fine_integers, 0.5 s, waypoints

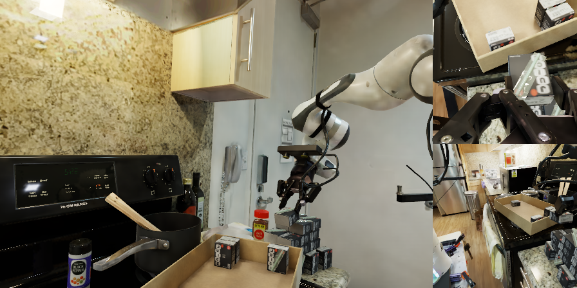R 491 -271 143, 16 64 -75, 94 -32 -7, 48. Camera 330 532 325, 46 -89 0, -89 -46 5
49086,-27100,14332,-21163,-14669,-7253,4792

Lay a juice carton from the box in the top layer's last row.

48976,-27787,11798,-21189,-14721,-7246,3630
